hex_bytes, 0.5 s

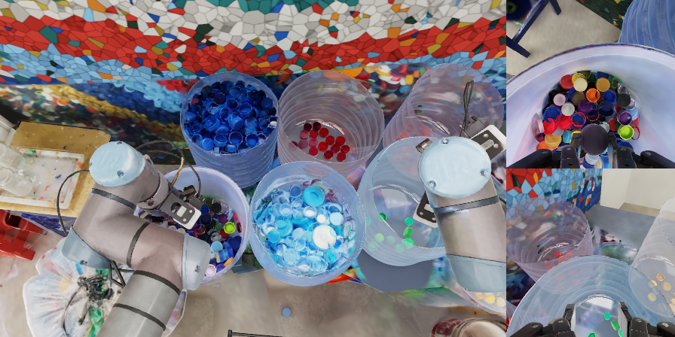R 394 622 248, 48 82 30, 52 0 -85, 49. L -176 781 203, 14 99 -2, 88 -12 46, 32. Camera 1005, 0 92 38, 100 0 0

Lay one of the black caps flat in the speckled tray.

8067FE7DA8008008006F289B7B26F48668AB5B8FEE
